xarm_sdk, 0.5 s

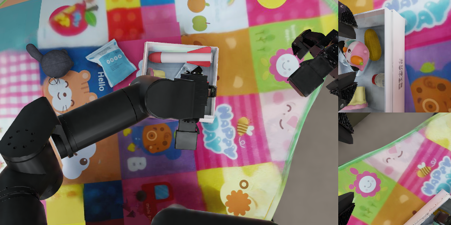R 427 -318 193, 2 -1 -100, 83 56 1, 82. L 460 -42 59, 34 -6 -94, 19 98 0, 59. Camera 160 43 1133, 22 -2 -98, -10 -99 0
right.set_servo_cartesian([426.9, -318.1, 193.4, 179.2, 1.0, 124.3])
right.set_gripper_position(850)
left.set_servo_cartesian([460.0, -42.1, 58.7, 179.8, 20.1, 169.2])
left.set_gripper_position(611)

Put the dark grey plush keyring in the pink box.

right.set_servo_cartesian([426.8, -318.3, 193.3, 179.2, 1.1, 124.2])
left.set_servo_cartesian([447.5, -17.0, 113.3, 180.2, 19.9, 173.7])
left.set_gripper_position(613)
